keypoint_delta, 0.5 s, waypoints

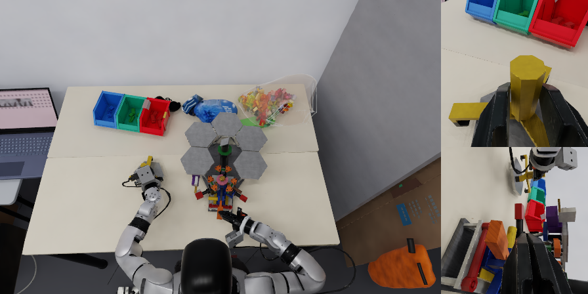R 16 984 260, -84 26 47, -14 -95 28, 0. L -284 1021 446, -40 31 86, 91 0 42, 22. Camera 1102, 1 88 47, 100 -1 0

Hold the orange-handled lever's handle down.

R500500500500500500500500500 L500510500482500490521500509
